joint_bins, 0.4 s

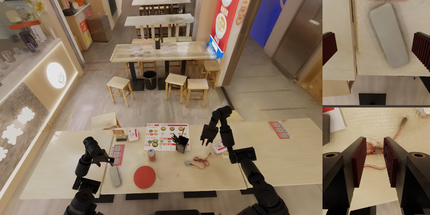R joints -44 70 105 -96 32 140 42, 501 -287 191, 2 1 -100, -31 -95 -2, 21. L joints 50 71 -95 -112 -47 142 -49, 379 470 145, 0 2 -100, 1 -100 -2, 86. Camera -79 32 1260, 68 1 -74, -3 -100 -3

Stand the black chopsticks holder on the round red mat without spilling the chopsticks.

166 152 102 186 104 97 167 71 128 128 128 128 128 128 128 255
